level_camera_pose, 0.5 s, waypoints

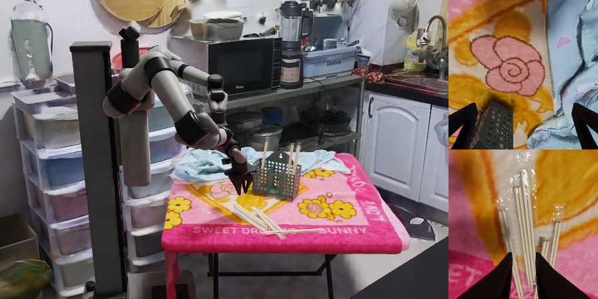R 64 779 1693, 9 99 13, 88 -14 45, 22. L -26 682 1942, -1 100 1, -16 -1 99, 89. Camera 871, 0 34 94, 100 0 0
R516695673509599513588486545022 L493670736499600501484499599089

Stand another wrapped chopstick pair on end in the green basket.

R512698671512598483582500557021
